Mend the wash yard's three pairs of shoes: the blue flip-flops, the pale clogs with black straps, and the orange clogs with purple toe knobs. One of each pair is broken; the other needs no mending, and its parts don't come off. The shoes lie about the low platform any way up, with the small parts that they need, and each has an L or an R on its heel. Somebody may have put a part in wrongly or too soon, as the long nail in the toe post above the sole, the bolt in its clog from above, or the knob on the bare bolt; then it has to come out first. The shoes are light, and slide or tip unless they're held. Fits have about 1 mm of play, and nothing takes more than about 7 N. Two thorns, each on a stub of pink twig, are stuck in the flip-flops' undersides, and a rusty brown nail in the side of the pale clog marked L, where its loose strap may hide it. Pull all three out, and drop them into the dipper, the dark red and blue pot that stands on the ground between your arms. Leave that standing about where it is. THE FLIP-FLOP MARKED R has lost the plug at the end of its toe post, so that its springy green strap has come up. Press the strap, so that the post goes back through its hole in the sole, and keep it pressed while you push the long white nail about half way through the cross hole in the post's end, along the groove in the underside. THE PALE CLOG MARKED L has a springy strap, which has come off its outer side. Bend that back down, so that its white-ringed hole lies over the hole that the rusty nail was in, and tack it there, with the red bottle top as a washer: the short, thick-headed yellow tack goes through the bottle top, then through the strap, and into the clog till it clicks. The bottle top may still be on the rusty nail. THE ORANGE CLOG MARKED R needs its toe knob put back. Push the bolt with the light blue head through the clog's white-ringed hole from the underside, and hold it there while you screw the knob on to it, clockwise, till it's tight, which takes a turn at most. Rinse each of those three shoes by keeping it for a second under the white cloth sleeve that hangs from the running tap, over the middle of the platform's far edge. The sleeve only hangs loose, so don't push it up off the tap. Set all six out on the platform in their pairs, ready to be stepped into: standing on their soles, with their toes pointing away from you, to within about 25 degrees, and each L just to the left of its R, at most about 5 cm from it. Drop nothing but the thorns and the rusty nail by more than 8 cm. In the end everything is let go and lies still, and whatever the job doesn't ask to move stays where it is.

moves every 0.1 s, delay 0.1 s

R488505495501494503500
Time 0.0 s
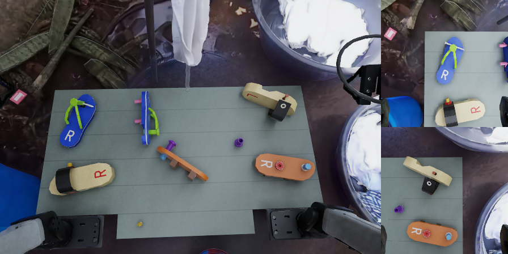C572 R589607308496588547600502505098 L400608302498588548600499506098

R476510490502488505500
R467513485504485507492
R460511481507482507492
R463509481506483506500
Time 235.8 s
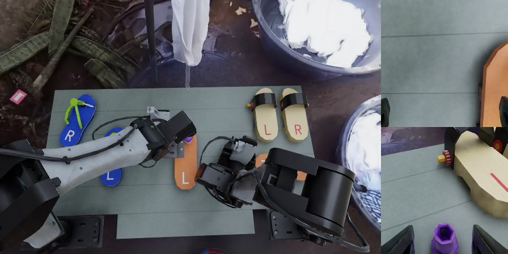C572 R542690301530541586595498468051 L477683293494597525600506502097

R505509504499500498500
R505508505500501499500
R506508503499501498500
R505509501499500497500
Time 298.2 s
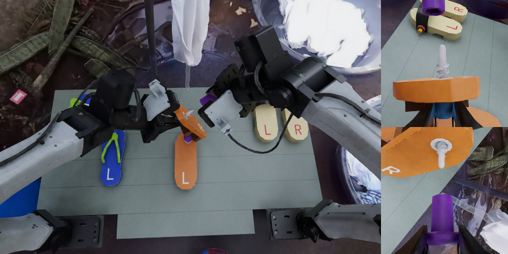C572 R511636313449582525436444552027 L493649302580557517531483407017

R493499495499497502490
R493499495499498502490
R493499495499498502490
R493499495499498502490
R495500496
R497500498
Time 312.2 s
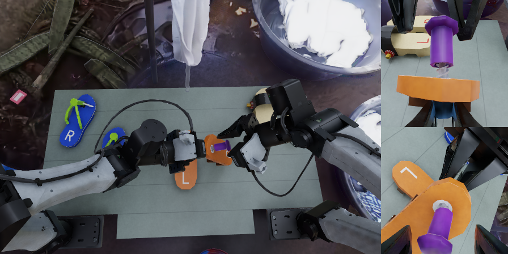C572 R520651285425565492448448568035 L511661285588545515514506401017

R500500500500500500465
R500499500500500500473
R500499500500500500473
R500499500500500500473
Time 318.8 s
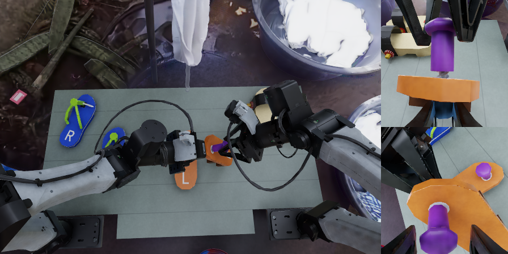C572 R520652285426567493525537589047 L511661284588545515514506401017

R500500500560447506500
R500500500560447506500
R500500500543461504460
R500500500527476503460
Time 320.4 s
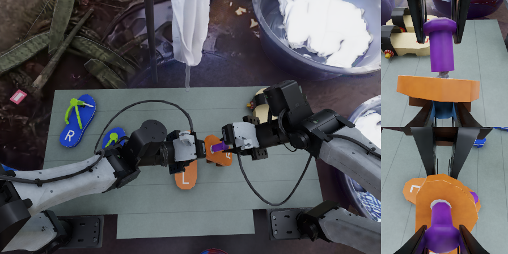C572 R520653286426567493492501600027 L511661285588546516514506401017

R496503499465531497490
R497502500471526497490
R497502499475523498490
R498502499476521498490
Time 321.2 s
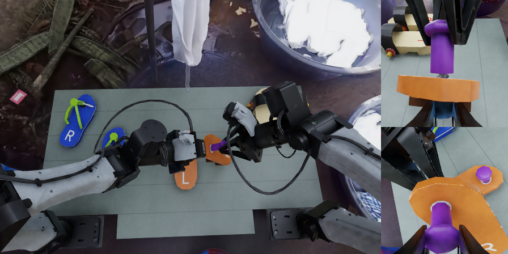C572 R519653285426567493536547581027 L511661285587546516515506401017

R498500500477520498490
R499500500477520498490
R499501501477521498490
R499501501477521497490
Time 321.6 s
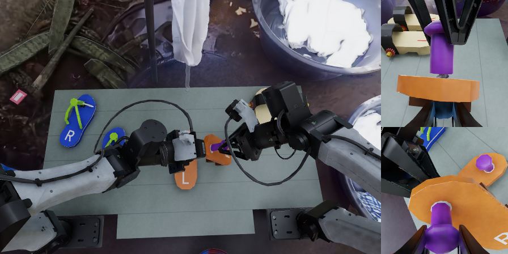C572 R519653285426567493549561562027 L511661285587546516515506401017

R499501501477521497490
R499501502478521497490
R499501502478521497490
R500501503478521497490
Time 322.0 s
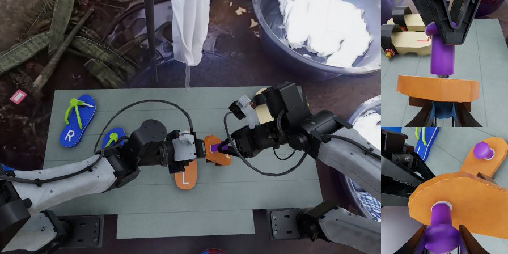C572 R519653284426566492559571538027 L511661285587546516514506401017

R500501503478521497490
R501501503479521497490
R501501503479521496490
R502501503479521496490
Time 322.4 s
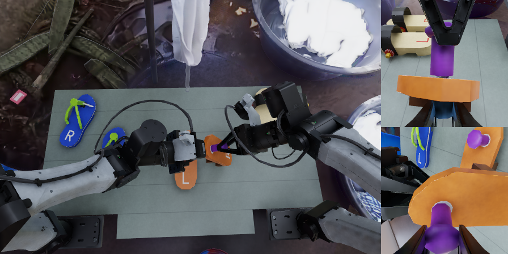C572 R519653284425566492565575512027 L511661284588546515514506401017

R502501504479521496490
R502501505479521496490
R502501505479522496490
R503500505479522495490
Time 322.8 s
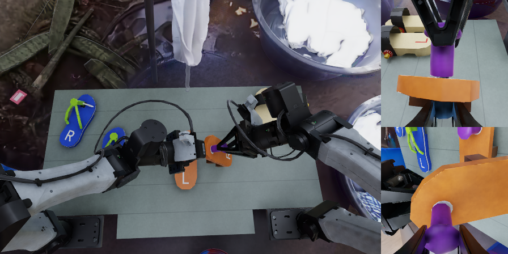C572 R519652284425565491566574485027 L511661284588545514513506401017

R503501506479522495490 L500501502
R503501506479522495490 L500501502
R503501506479522495490 L500501502
R503501506479522495490 L500501502
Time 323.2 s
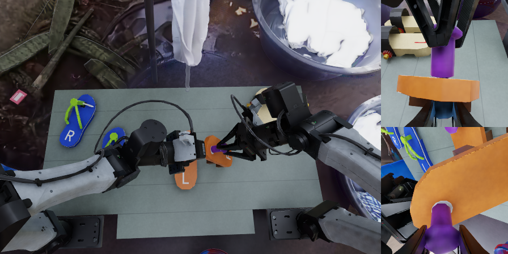C572 R519652283425565490563566459027 L511661284588545514513505401017

R503501507479522495490 L499501502
R503501507479522494490 L499501503
R503502507479523494490 L499501503
R504502507479523494490 L499501503
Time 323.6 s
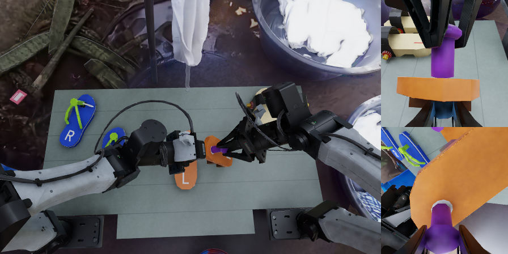C572 R519652283425565490555554437027 L511661284588545514513505401017

R504502507479523494490 L499501503
R504501507479523494490 L499501503
R503501507479523494490 L499501503
R502502507479522494490 L499501503
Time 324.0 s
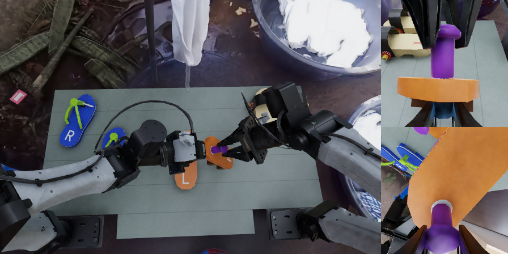C572 R518652283424565489544538418027 L511661284588545513512505401017

R502503507479523494490 L499501503
R503503507479523494490 L499501502
R503503507479523494490 L500501502
R503503506485517495490
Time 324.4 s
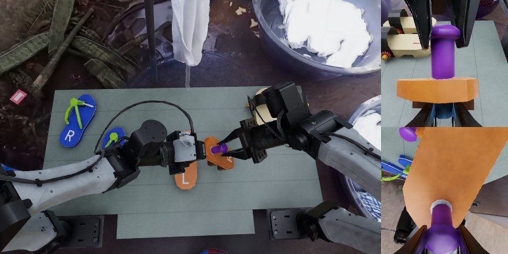C572 R518652283424565489529518406027 L511661283588545513512505401017

R503503506491512495490
R503503506495509496490 L500501502
R503503506497507496490 L500501502
R500500500500500500490
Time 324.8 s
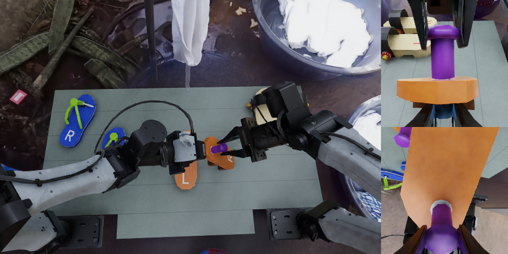C572 R518652283424565490523511403027 L511661284588545514513506401017

R500500500500500500490
hold
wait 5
R500501500500500500522
R500500500500500500522
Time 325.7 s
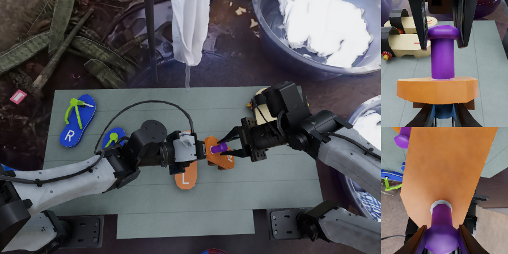C572 R518652284424565490522511403030 L511661284588545514513506401017

R500500500500500500518
L500501495
L500502494499503499490
L500502494499503499490
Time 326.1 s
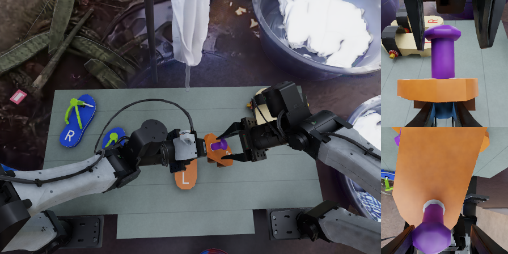C572 R518652284424565490522511403048 L511661286587545518516508402017

R500500500517486502500 L500502494499503499490
R500500500534471504500 L499504494
R500500500548460506500 L499504495
R500500500556453507500 L498504496
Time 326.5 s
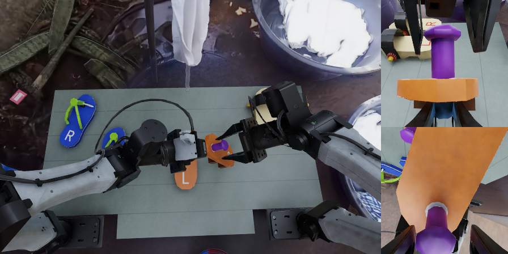C572 R518652284425565490539533414048 L512660285588544516514507401017

R500500500559450508500 L498504497
R500500500561449508500 L498504498
R500500500561448508500 L498504498
R500500500562448508500 L498503499
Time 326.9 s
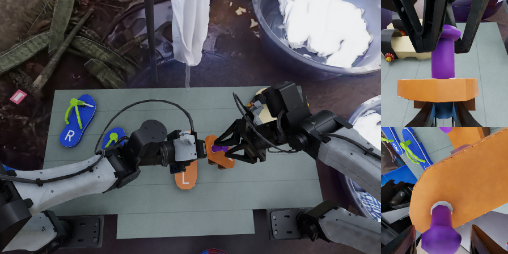C572 R519652284425565491565571471048 L511660284588544515514507401017

R500500500545462506460 L499502500
R500500500528476504460
R499499500514488502473
R499499500507493502473
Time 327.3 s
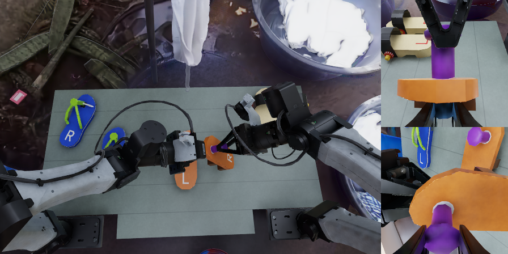C572 R519653284425565491564575517028 L511661284588545515514506401017

R499498500504496502473
R499498500503497501490
R499498500
R499498500
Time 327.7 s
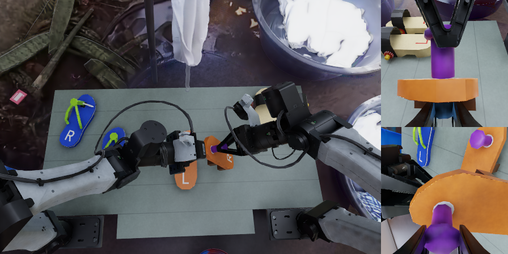C572 R519653284425565491563575522028 L511661284588545515514506401017

R499498500
R499498500
R499498500
R499498500
R499498500
R499498500
R499498500
R499498500
hold
hold
hold
R499498500
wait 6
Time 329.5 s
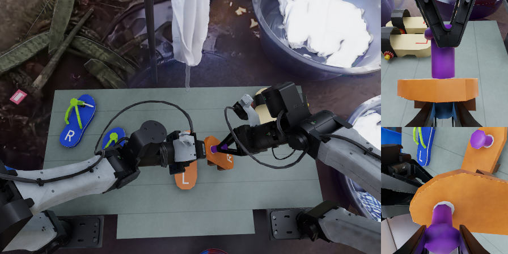C572 R519653284425565491563575522028 L511661284588545515514506401017

R499499500494505500490
R498500500489510499490
R497501500484514499490
R496502499482515498490
R495503499481516498490
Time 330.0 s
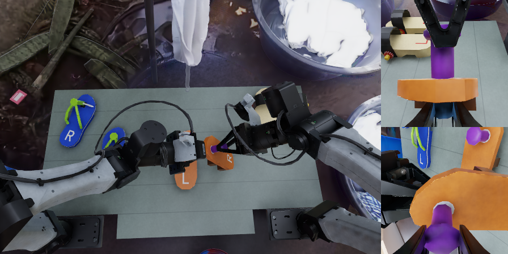C572 R519653284425565491565576505028 L511661284588545515514506401017

R495503499480516498490
R496503498480516498490
R496502498480516499490
R497502498480516498490
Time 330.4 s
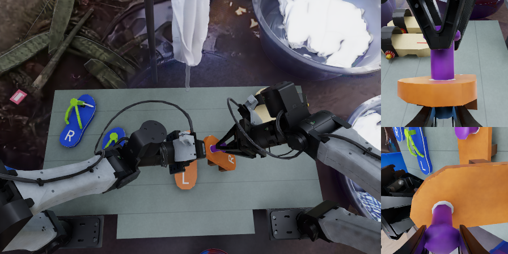C572 R518653284425566491566572479028 L511661284588545516514507401017

R497502498480516498490
R497502498480516498490
R497502498480516498490
R497502498480516498490
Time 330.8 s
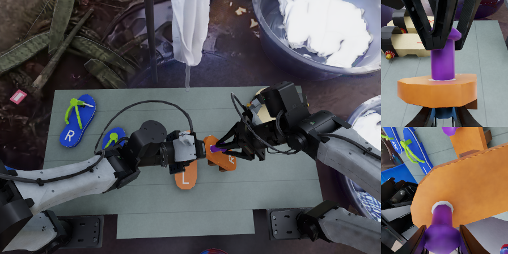C572 R518653284425566491562564455028 L511661284588545516514507401017

R498502498480516498490
R498502498479516498490
R498502498479517498490
R498502498479517498490
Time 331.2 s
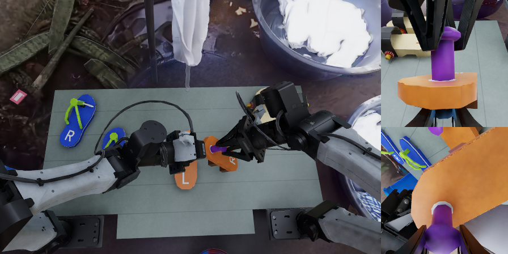C572 R518652284425566491554552433028 L511661284588545515514506401017

R498502498479517498490
R498502498479517498490
R498502498479517498490
R498502498479517498490
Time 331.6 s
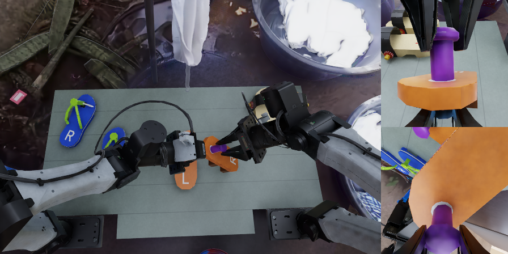C572 R518652284425566491541535416028 L511661284588545515514506401017

R497503498480517498490
R496504498479517498490
R496505498479517498490
R496505497485511499490
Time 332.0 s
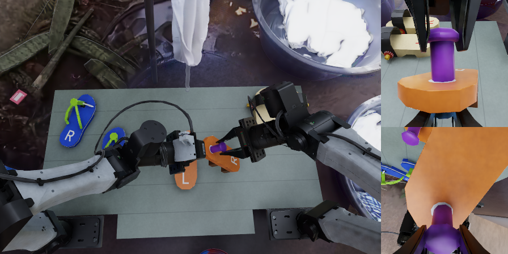C572 R518652284425566491526517405028 L511661284588545515514506401017

R497504496491506499490
R497504496495502500490
R497504496
R500500500500500500490
